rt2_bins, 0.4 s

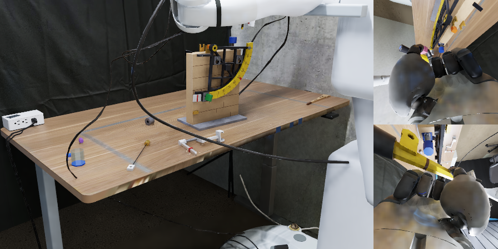R 456 -73 414, -19 37 -91, -69 -71 -14, 18, tips -77 -150 221, -76 -177 223, -38 -138 130, -17 -140 127, 0 -149 119. L 406 44 438, -24 -16 -96, 77 -63 -9, 10, tips -51 160 215, -52 180 217, -22 149 125, -2 151 121, 15 158 110. Camera -520 1135 496, 69 -64 -32, -68 -73 0

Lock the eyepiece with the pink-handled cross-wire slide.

0 128 128 128 128 128 128 255 128 128 128 128 128 128 128 128 128 128 128 128 128 128 128 126 126 127 128 128 128 255 128 128 128 128 128 128 128 128 128 128 128 128 128 128 128
